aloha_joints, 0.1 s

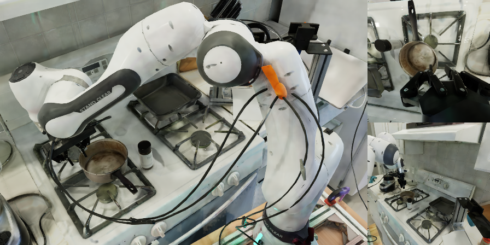R joints 17 29 33 -98 -25 115 54, 462 433 121, 2 -15 -99, -12 98 -15, 42. Camera -271 481 884, 63 -37 -68, -51 -86 0
[0.304, 0.507, 0.573, -1.715, -0.436, 1.999, 0.939, 0.48]

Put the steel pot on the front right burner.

[0.315, 0.554, 0.552, -1.737, -0.467, 2.060, 0.960, 0.47]
